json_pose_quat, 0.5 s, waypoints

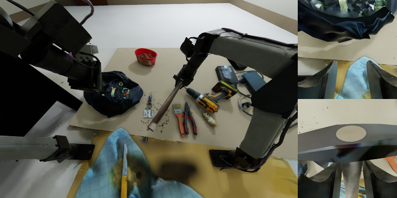R 363 -166 120, 8 12 -99, -53 -84 -15, 29. L 228 229 242, 46 1 -89, -1 -100 -1, 42. Camera 15 -2 510, 53 4 -85, 4 -100 -2
{"right": {"position": [0.363, -0.166, 0.120], "rotation": [0.070, -0.958, 0.278, -0.022], "gripper": 0.029}, "left": {"position": [0.228, 0.229, 0.242], "rotation": [0.005, -0.972, 0.004, -0.237], "gripper": 0.042}}

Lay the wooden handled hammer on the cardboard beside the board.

{"right": {"position": [0.311, -0.113, 0.114], "rotation": [0.070, -0.988, 0.140, -0.006], "gripper": 0.000}}
